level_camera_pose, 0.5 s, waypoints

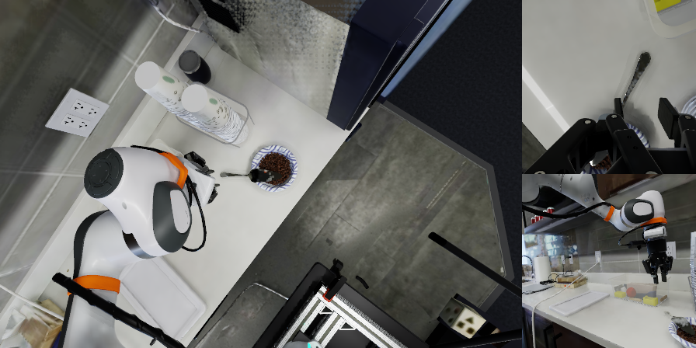R -259 605 22, 3 100 1, -38 1 93, 40. Camera 758, -19 98 6, 98 19 0
R435651255503600501462501593040

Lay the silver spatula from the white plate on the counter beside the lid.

R444665262500600500503500600040
